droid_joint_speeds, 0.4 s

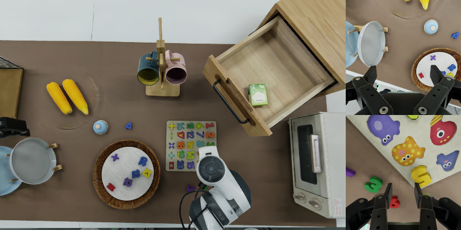R joints 17 0 15 -139 -2 123 -18, 348 -179 26, -20 -18 -96, 79 -62 -4, 41. L joints 1 -5 -2 -94 1 82 -19, 489 418 355, -10 1 -100, 35 -94 -4, 87. Camera 481 -15 859, 15 0 -99, 1 -100 0

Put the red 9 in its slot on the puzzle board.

[0.00, -0.12, -0.01, -0.13, 0.03, 0.00, 0.18, 0.54, 0.00, 0.00, 0.00, 0.00, 0.00, 0.00, 0.00, 0.00]
